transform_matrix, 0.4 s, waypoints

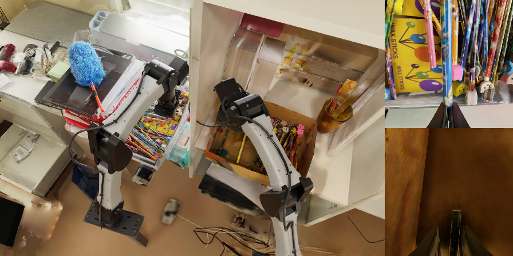R 393 -12 229, 43 7 -90, 0 -100 -8, 20. L 378 209 214, 16 4 -99, 99 -1 16, 5. Camera -97 -2 962, 50 13 -86, 28 -96 2
right matrix: 0.903 -0.002 0.430 0.393 -0.038 -0.997 0.074 -0.012 0.429 -0.083 -0.900 0.229; gripper: 0.020
left matrix: 0.000 0.987 0.162 0.378 0.999 -0.007 0.043 0.209 0.043 0.162 -0.986 0.214; gripper: 0.005

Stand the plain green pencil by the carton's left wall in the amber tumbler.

right matrix: 0.929 -0.006 0.370 0.378 -0.017 -0.999 0.027 -0.029 0.370 -0.031 -0.929 0.219; gripper: 0.021
left matrix: 0.002 0.987 0.160 0.378 0.999 -0.009 0.043 0.209 0.044 0.160 -0.986 0.214; gripper: 0.000
